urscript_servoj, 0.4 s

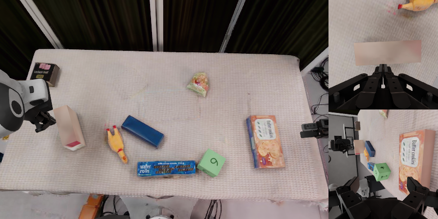R joints -61 30 17 -110 31 88 -104, 408 -447 164, -5 89 -46, 2 -46 -89, 85. L joints 9 -4 11 -149 -8 143 48, 402 384 139, 0 -11 -99, -92 -40 5, 1. Camera 181 -4 868, 36 1 -93, 6 -100 1
servoj([-1.0636, 0.5167, 0.2895, -1.9201, 0.5333, 1.5297, -1.8136]) # right
rq_move(0) # right
servoj([0.1599, -0.0739, 0.1942, -2.6085, -0.1434, 2.4953, 0.8454]) # left
rq_move(251) # left

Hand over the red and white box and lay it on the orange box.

servoj([0.1482, -0.1274, 0.1389, -2.6393, -0.0280, 2.5010, 0.6739]) # left
rq_move(255) # left
